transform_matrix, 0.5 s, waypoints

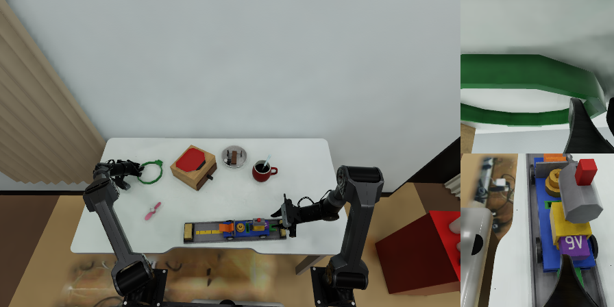R 228 -149 93, 3 76 -65, 100 -1 3, 38. L 533 481 16, 54 -35 -76, 54 84 -1, 23. Camera -110 18 1065, 57 1 -82, 0 -100 -1
right matrix: -0.013 0.999 0.031 0.228 0.649 -0.015 0.761 -0.149 0.761 0.030 -0.649 0.093; gripper: 0.038
left matrix: -0.648 0.537 0.539 0.533 0.405 0.843 -0.353 0.481 -0.644 -0.010 -0.765 0.016; gripper: 0.023

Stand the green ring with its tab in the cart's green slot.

right matrix: -0.015 0.999 0.030 0.228 0.649 -0.013 0.761 -0.149 0.760 0.031 -0.649 0.093
left matrix: -0.648 0.534 0.543 0.536 0.408 0.845 -0.345 0.481 -0.643 -0.003 -0.766 0.019; gripper: 0.000
